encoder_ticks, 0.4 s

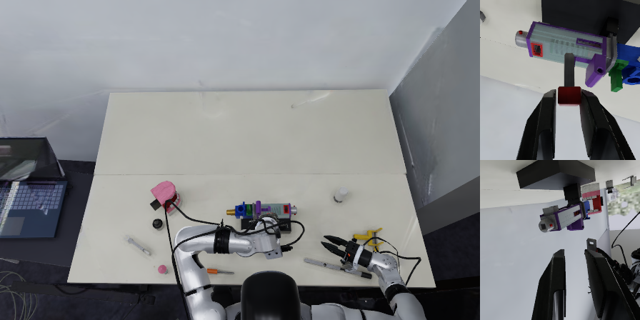R joints 12 -86 24 0 -100 26 -57, 224 -198 125, 51 82 -27, -81 56 17, 16. L joints -99 37 -71 -27 26 16 -86, 282 -26 195, 57 -16 -81, -9 96 -26, 18. Camera -9 57 1138, 45 0 -89, -2 -100 -1
2188,1072,2322,2045,907,2347,1405,16,922,2474,1242,1743,2345,2233,1070,18

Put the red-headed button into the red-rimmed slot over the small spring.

2210,1068,2321,2055,906,2374,1380,16,807,2239,1029,2023,2430,2196,1176,0
